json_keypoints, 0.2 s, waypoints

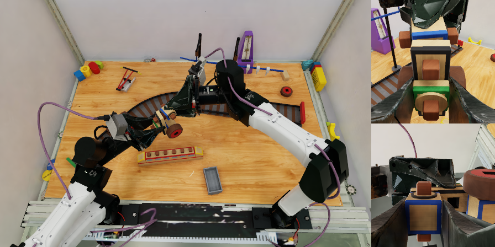R 239 79 343, 4 99 -15, 9 -16 -98, 31. L 203 114 314, 51 -82 27, -85 -53 0, 31. Camera -178 10 953, 51 3 -86, 2 -100 -2
{"right": {"points": [234.8, -39.6, 360.9, 236.7, 82.9, 367.8, 241.4, 74.9, 317.4]}, "left": {"points": [141.8, 212.5, 282.4, 181.6, 100.9, 314.4, 224.9, 128.0, 314.2]}}

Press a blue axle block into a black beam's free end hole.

{"right": {"points": [225.2, -41.2, 355.9, 234.5, 79.8, 361.9, 237.4, 75.5, 324.3]}, "left": {"points": [142.6, 212.3, 282.3, 184.5, 102.5, 313.4, 218.1, 122.3, 313.5]}}
